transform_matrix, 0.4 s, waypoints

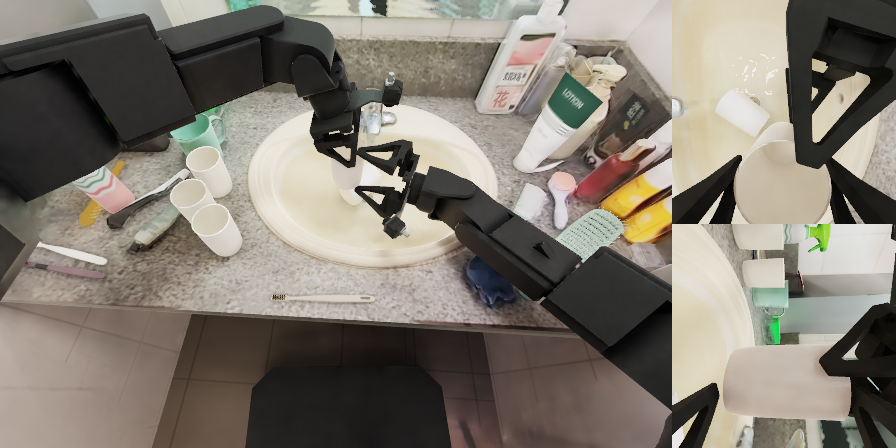R 572 -22 100, 40 92 -3, 3 1 100, 99. L 594 0 138, -7 -34 -94, -99 12 3, 61. Base. Camera 217 27 528, 50 0 -87, -1 -100 -1
right matrix: -0.916 0.034 0.399 0.572 0.400 0.013 0.917 -0.022 0.026 0.999 -0.025 0.100; gripper: 0.099
left matrix: -0.099 -0.993 -0.069 0.594 -0.933 0.117 -0.341 0.000 0.346 0.031 -0.938 0.138; gripper: 0.061
base: 0.000 0.000 0.000

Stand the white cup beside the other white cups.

right matrix: -0.920 0.024 0.391 0.568 0.391 0.015 0.920 -0.030 0.016 1.000 -0.024 0.104; gripper: 0.100
left matrix: 0.040 -0.999 -0.009 0.607 -0.941 -0.035 -0.335 0.053 0.335 0.022 -0.942 0.134; gripper: 0.056
